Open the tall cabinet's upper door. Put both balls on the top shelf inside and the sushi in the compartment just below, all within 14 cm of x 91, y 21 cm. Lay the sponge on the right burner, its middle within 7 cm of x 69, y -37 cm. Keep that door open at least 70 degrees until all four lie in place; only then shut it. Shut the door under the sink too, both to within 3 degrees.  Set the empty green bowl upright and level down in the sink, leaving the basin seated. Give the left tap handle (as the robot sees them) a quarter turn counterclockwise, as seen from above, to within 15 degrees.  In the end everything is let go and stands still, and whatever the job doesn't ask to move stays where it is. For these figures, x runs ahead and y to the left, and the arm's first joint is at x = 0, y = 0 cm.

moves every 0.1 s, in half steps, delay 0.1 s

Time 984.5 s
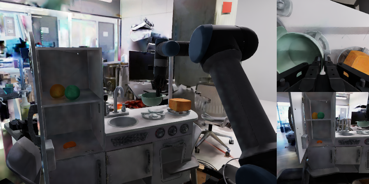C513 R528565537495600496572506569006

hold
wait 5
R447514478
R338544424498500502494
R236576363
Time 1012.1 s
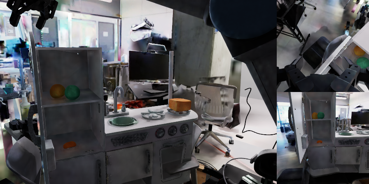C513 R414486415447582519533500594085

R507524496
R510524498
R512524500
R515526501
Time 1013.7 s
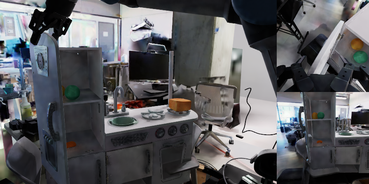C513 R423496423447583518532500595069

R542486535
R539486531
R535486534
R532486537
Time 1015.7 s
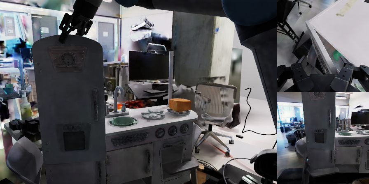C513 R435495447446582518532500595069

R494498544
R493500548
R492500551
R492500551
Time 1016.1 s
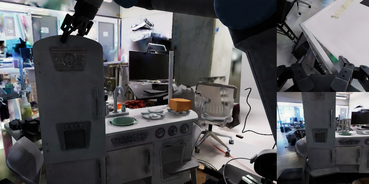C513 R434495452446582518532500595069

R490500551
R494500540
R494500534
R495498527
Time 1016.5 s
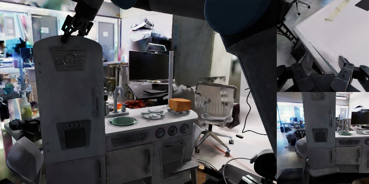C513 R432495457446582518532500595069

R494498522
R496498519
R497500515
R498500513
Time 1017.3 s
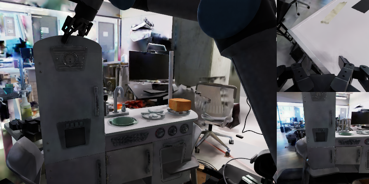C513 R431494460446582518532500595069

R507412495500500500516
R511400492500500500516
R522400479500500500507
R535400469500500500506
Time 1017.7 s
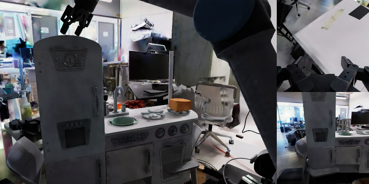C513 R432484459446582518532500595084

R550396455
R562390445
R554408453
R544428465
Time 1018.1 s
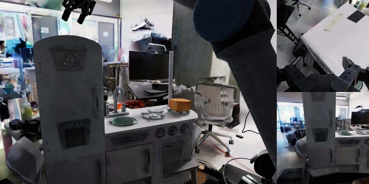C513 R437473454447583517532501595085

R528452478
R520468486
R513476491
R511478492
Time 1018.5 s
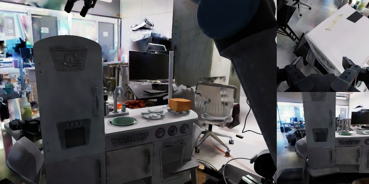C513 R440469452447583517532501595085

R509482494
R505486497
R504492497
hold
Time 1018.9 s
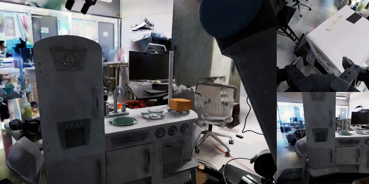C513 R441467451446582518532500595085

hold
R498504502
R498506502
R496506503
R496506503
R498506502
R498506500
R498506500
R498504500
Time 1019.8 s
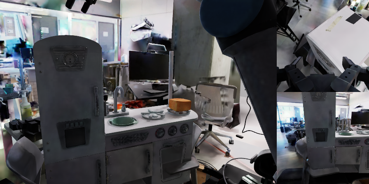C513 R441467451446582518532500595085

hold
hold
hold
hold
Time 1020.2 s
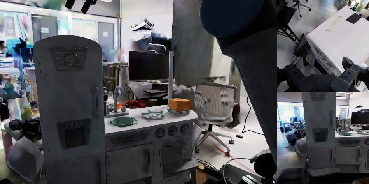C513 R441467451446582518532500595085

hold
hold
hold
hold
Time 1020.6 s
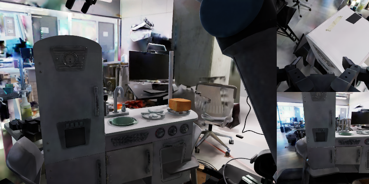C513 R441467451446582518532500595085

hold
hold
hold
hold
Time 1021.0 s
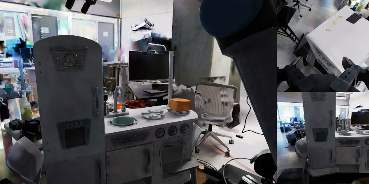C513 R441467451446582518532500595085

done
